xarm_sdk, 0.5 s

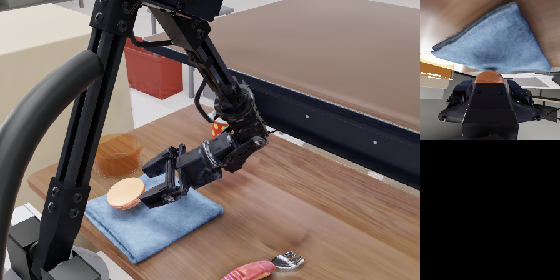R 210 106 54, -56 65 -51, -70 -70 -13, 55. Camera -120 -294 418, 65 57 -50, 66 -75 0
arm.set_servo_cartesian([209.6, 105.7, 54.0, -165.9, 58.3, -33.1])
arm.set_gripper_position(841)

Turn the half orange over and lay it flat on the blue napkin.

arm.set_servo_cartesian([194.3, 122.0, 50.0, -164.4, 57.1, -32.1])
arm.set_gripper_position(850)
